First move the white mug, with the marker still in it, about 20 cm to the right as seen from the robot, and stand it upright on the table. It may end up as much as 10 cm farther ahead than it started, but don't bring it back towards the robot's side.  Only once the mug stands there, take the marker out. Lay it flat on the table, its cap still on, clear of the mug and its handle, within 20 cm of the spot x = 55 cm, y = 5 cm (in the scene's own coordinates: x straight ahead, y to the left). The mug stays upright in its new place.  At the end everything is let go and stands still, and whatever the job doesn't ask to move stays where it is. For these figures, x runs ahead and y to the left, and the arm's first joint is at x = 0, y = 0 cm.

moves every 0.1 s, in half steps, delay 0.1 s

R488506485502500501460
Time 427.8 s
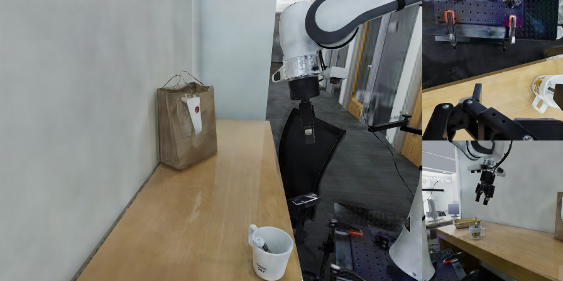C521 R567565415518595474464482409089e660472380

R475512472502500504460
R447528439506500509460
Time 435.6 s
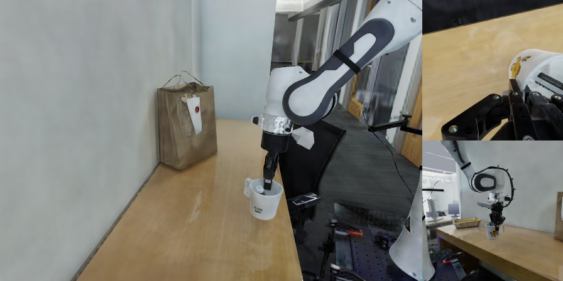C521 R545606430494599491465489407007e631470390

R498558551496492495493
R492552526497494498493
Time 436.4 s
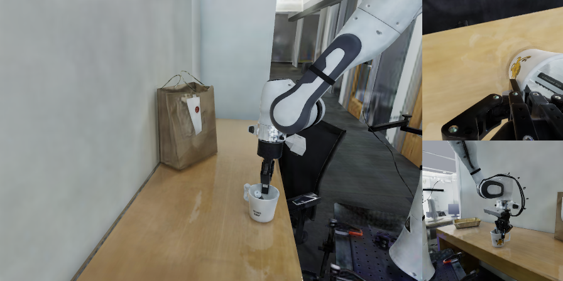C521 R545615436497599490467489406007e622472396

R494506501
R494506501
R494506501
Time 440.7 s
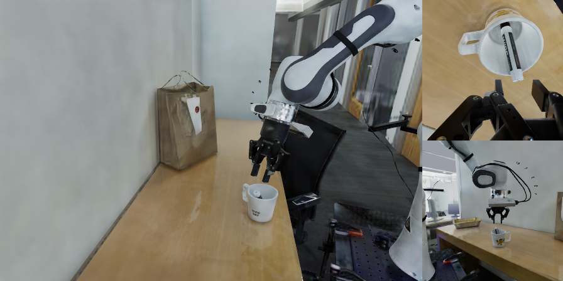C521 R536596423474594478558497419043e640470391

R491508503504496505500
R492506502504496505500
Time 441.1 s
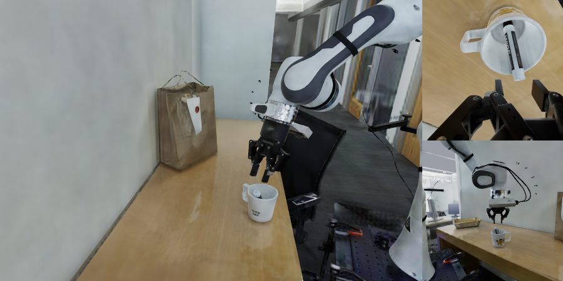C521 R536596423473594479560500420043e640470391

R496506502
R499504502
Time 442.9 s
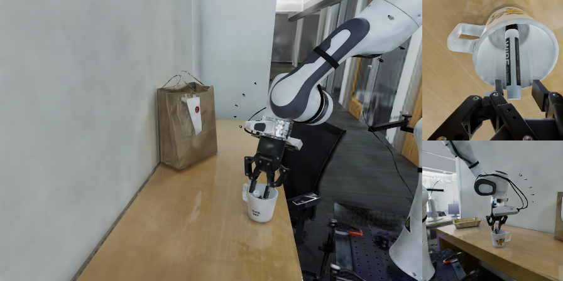C521 R536608419479594473578500438043e629470393

R492500505
R495500504
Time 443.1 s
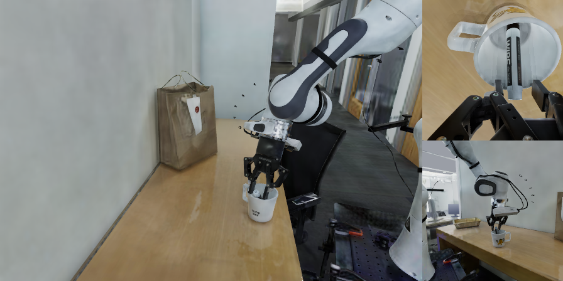C521 R536608419479594473578500438043e628471394

R495500504
R496500502
R496500502
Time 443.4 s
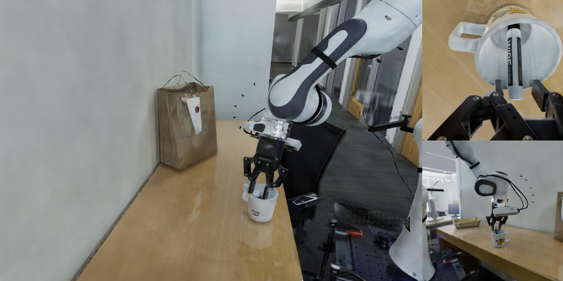C521 R535608419478594473578500438043e628471394

hold
hold
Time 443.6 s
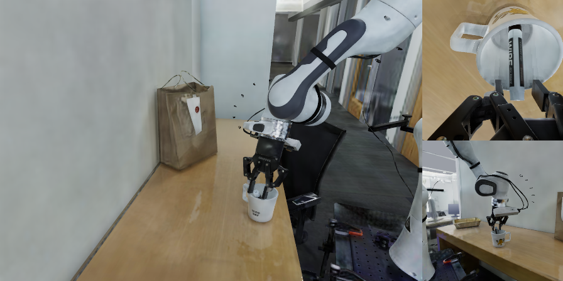C521 R535608419479594474578500438043e628471394

hold
hold
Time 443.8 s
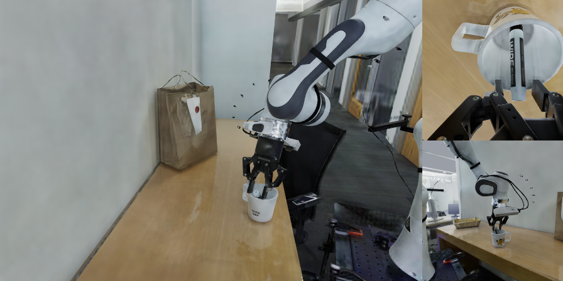C521 R535608420479594474578500438043e627471394

hold
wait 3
R501498496498500499460
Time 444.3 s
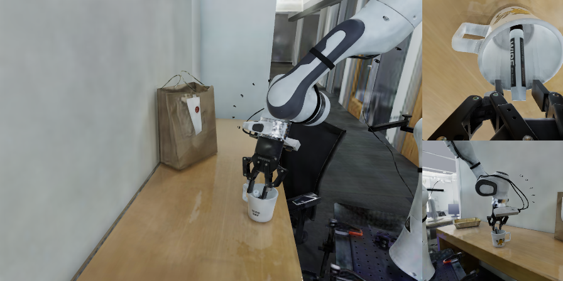C521 R535608420479594473578500438043e627471394

R501500498500500500460
R501500498500500500460
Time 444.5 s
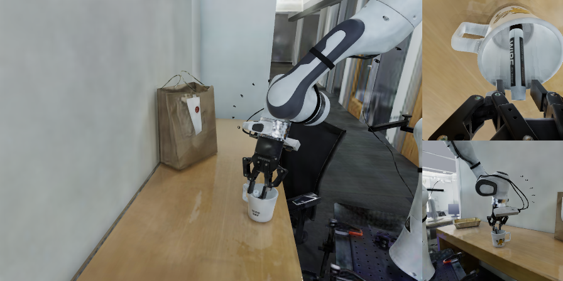C521 R535608419479594473578500438030e627471394

R501500498500500500470
R501500498500500500480
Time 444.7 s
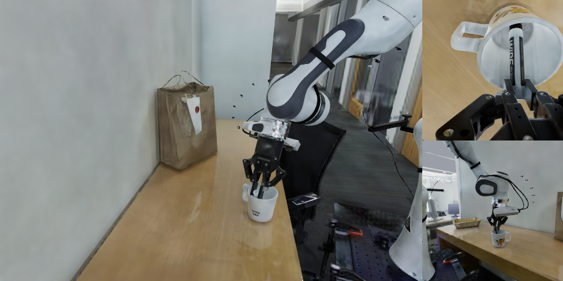C521 R535608419479594473578500438018e627471394

R501500498500500500482
R501500498500500500482
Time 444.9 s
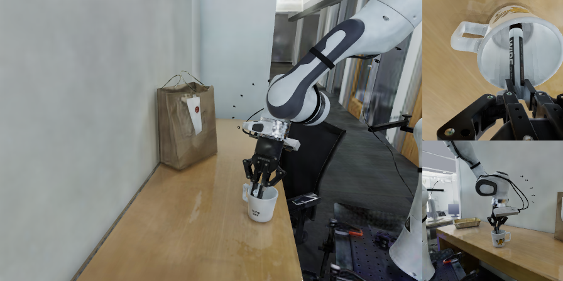C521 R535608419479594473578500438018e627471394

R501500498500500500482
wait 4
R499480497
R498460496
R494424491505500496490
R490392489510502492490
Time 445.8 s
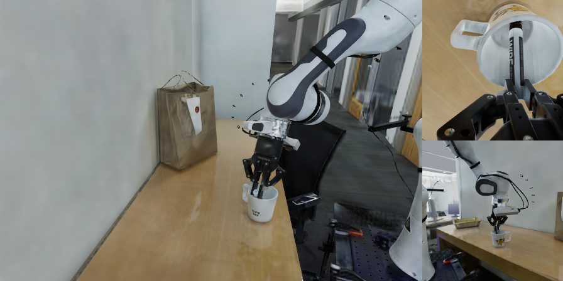C521 R534605419480594473579499439018e629470393

R488376485517502489490
R490372486520504487490
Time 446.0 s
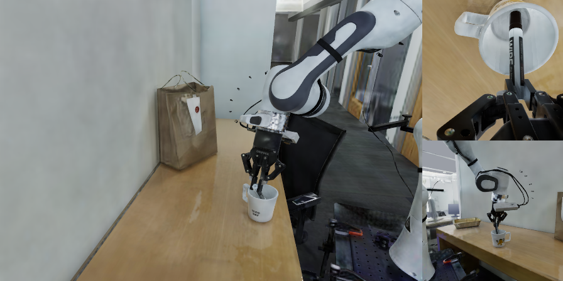C521 R533597417482595475579499439018e634470392

R495398492519504489490
R500424500515506491490
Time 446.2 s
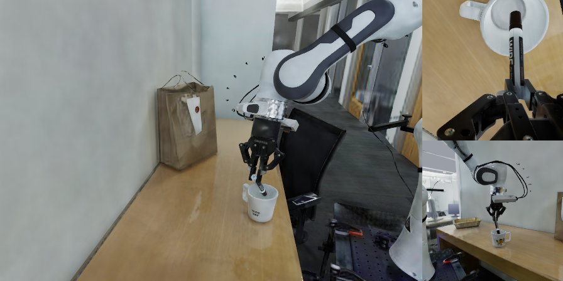C521 R531589415485597479580499440018e639470391

R505456508510506492490
R507480514508504495490
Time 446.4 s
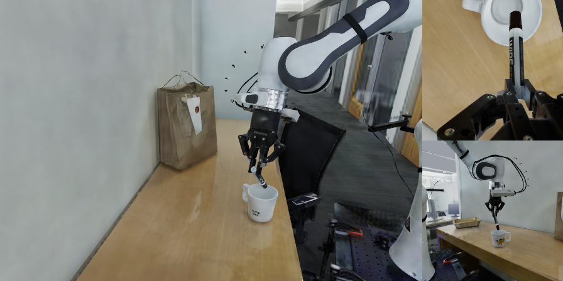C521 R531584413486597481579500439018e642470390

R506490516506504494490
R506494516505504496490
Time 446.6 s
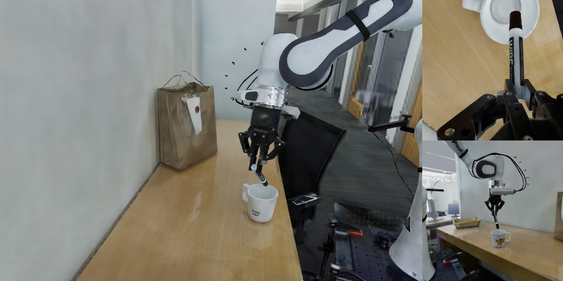C521 R531584414486597481579499439018e642470390

R505494515507504497490
R505494515507504497490
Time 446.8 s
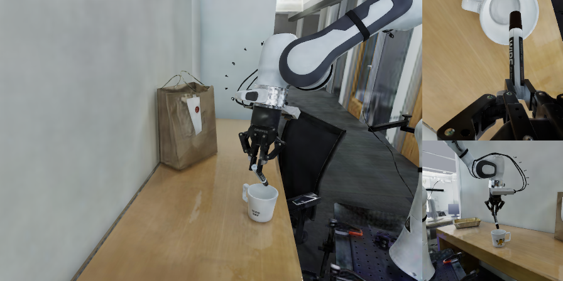C521 R532584414486597481579499439018e642470389

R502494511507502497490
R503494507
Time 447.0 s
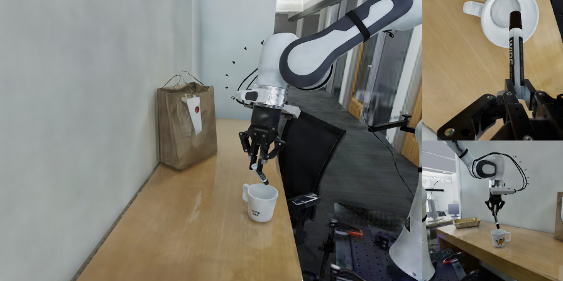C521 R532584415487598483579500438018e642470389

R501496503
hold
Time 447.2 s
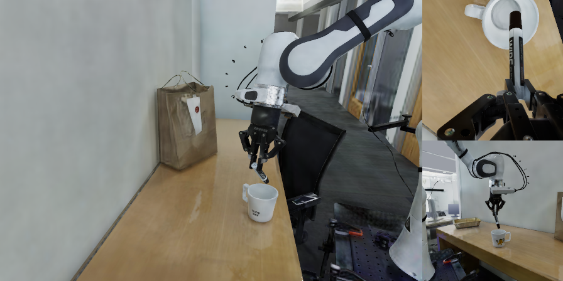C521 R532583416487598484578500438018e642470389

hold
hold
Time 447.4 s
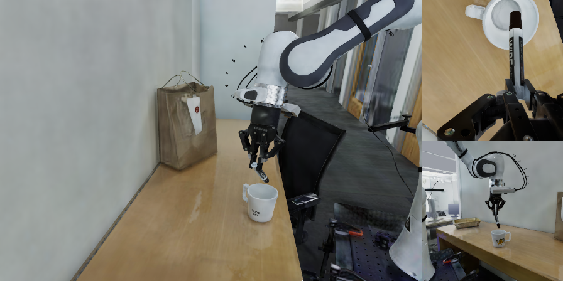C521 R532583416487598484578500438018e642470389

hold
R484500502507496497490
R469498504516490494490
R444510509534478484490
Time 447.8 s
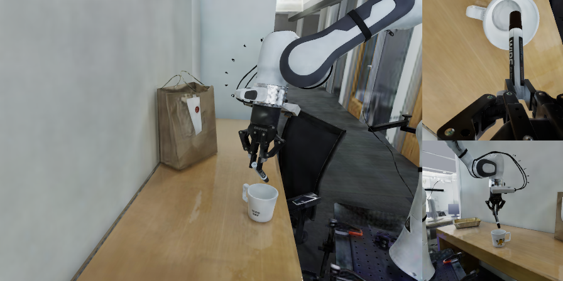C521 R531583416488598487579501439018e642470388

R422526513551468476490
R414550515564460468490
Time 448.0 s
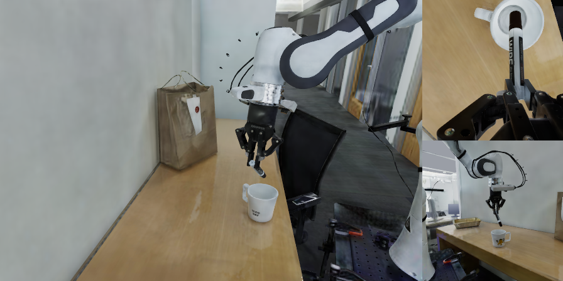C521 R528582417493600499584505446018e638470388

R411570516571456465490
R418588516575454463490
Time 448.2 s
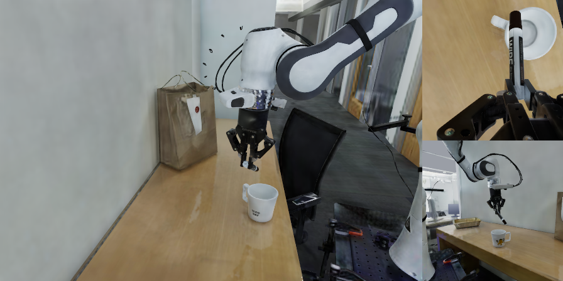C521 R523584418501598518590508457018e630470388

R423598512575452463490
R429620506562458467490
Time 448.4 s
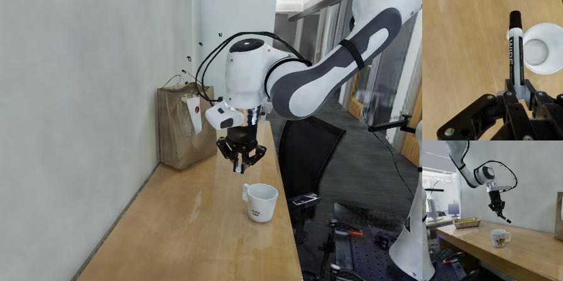C521 R519590420506592539595507469018e620472388

R434636502552466472490
R445656500532478480490
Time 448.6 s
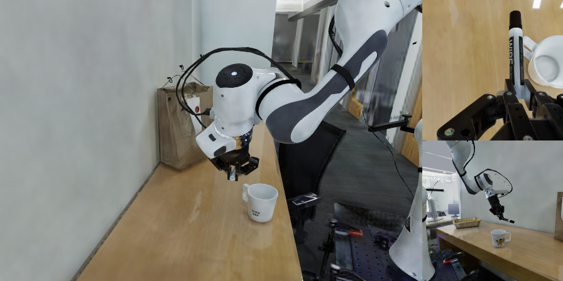C521 R515597421507584553598504480018e610475388

R455666499516488487490
R468650498505496492490
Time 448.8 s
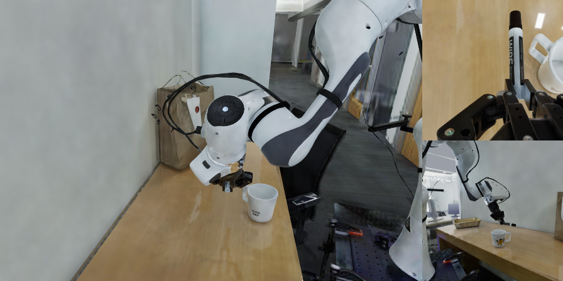C521 R513608421509580560599501484018e600480388

R473630497
R477600495
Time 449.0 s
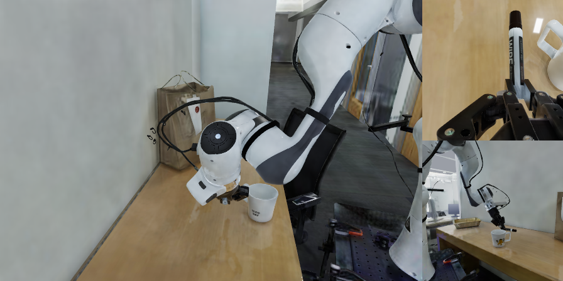C521 R512617421510579560599499484018e593484389

R482576495
R486556493
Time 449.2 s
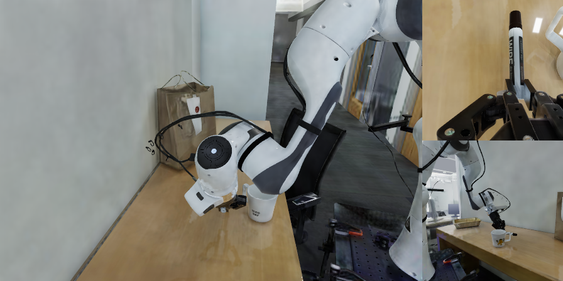C521 R511623422511579560599499483018e589487390

R488544492
R489534491
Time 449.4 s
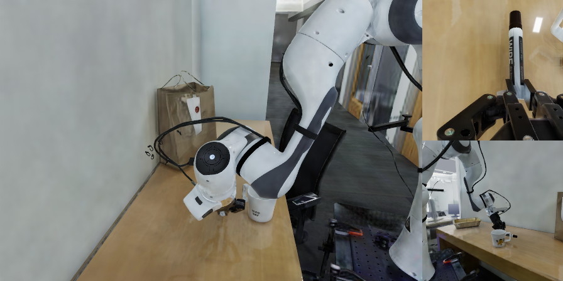C521 R511625422511579560599499483018e588488390

R491528492
R492526490
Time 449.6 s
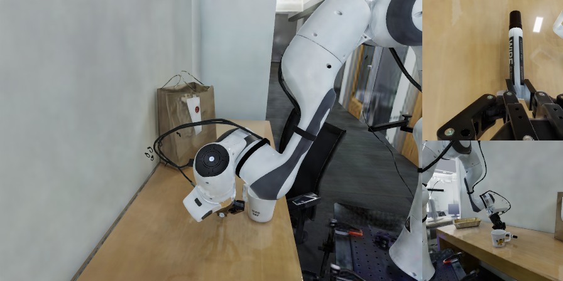C521 R510625422511579560599499483018e587488390

R494526491
R494526491
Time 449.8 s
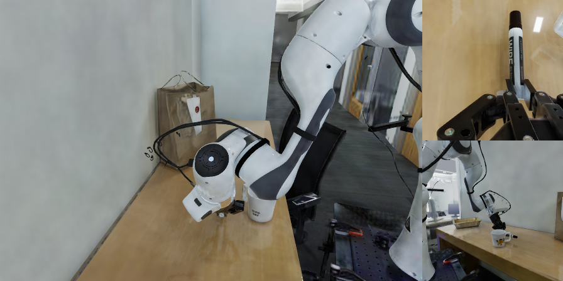C521 R510625422510579560599500484018e587488390

R495524492
R497520493
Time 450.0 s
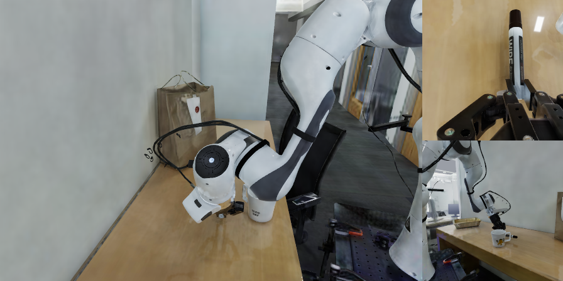C521 R510626421510579560599500484018e586489389

R496514495
R498506496
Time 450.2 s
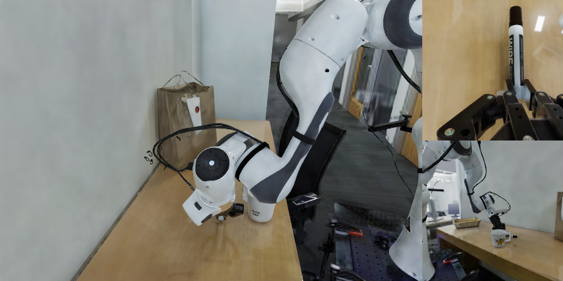C521 R510628421510579560599499485018e585489389

hold
hold
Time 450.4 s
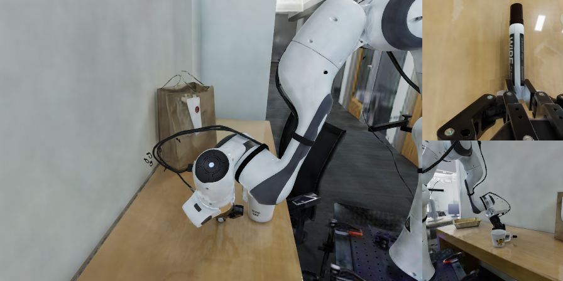C521 R509629421510580560599499485018e585490389

hold
hold
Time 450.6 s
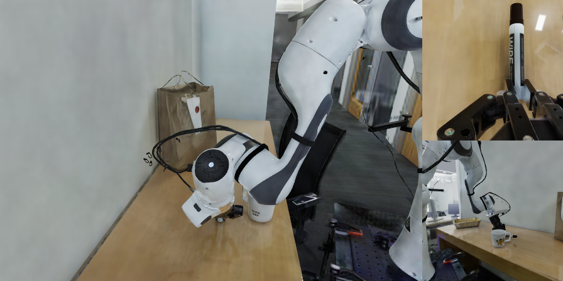C521 R509629421509580560599500485018e585490389

R503498499
R504498501
R504498501
R504498501
R504498501
R504498501
R504498501500500500514
R504498501500500500514
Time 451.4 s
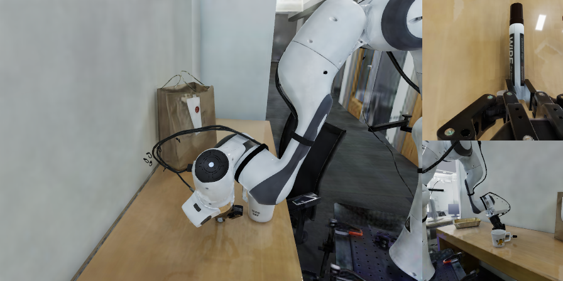C521 R509629421509580560599500485018e585490389

R504498501500500500514
R504498501500500500506
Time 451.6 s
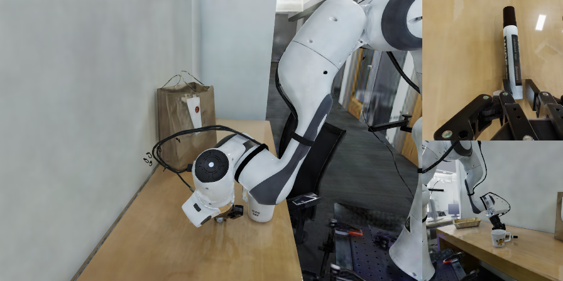C521 R509629421509580560599500485032e585490389

R504498501
R504498501
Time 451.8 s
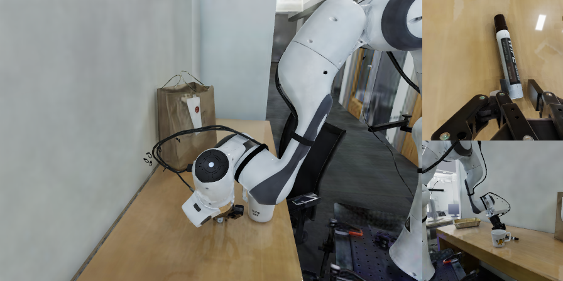C521 R509629421509580560599500485032e585490389

R504498501
R503496499
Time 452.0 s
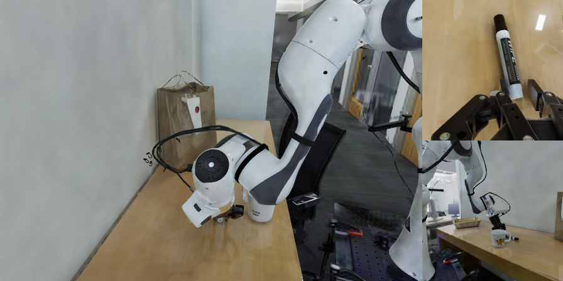C521 R510629421509580560599499485032e585490389

R502496501
R502496501
R502496501
R500478500500500500509
R499462497500500500509
R499428487500500500540
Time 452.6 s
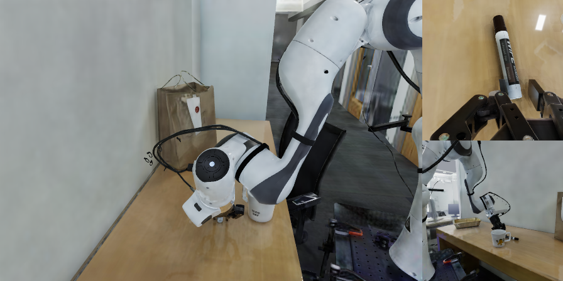C521 R509627421509580560599500485041e586489389

R501400477501500498540
R502390463501498496540
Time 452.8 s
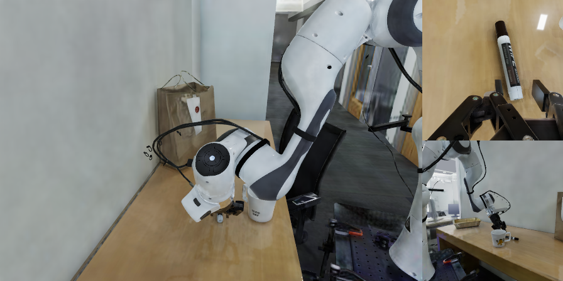C521 R508622420508580560599502484053e589487388

R503392454501498496536
R506418458499498494527
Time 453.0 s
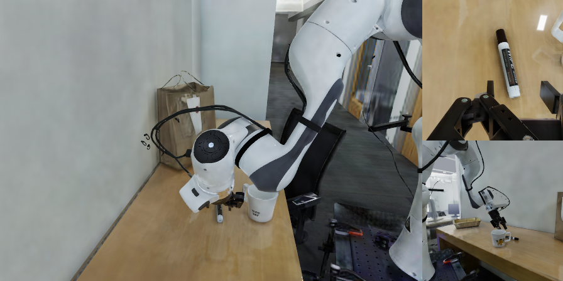C521 R507613418508580560599502484071e593484387

R509444465499498494518
R510472478500498493509
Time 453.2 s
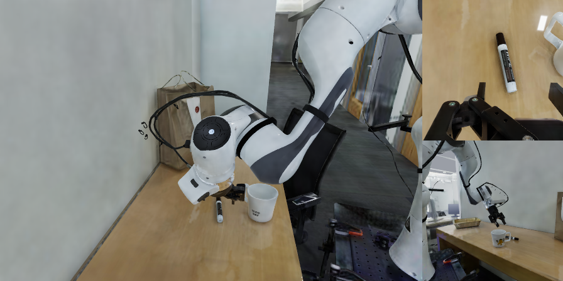C521 R507607415507580560599503484089e596481387

R510490488500498493500
R509500494498498492500
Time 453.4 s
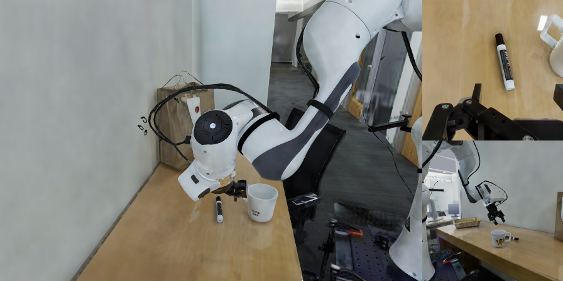C521 R508606414507580560599503484089e597481386

R506502494498498492500
R504500493500498493500
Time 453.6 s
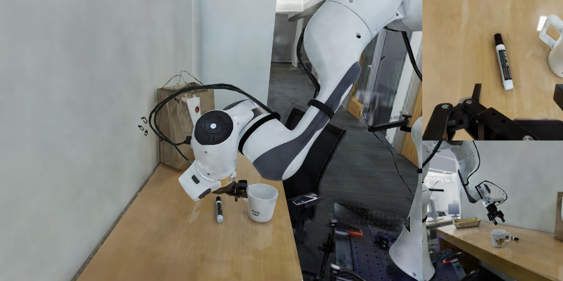C521 R508606414507580560599502484089e598481386

R503498495499498494500
R502498494
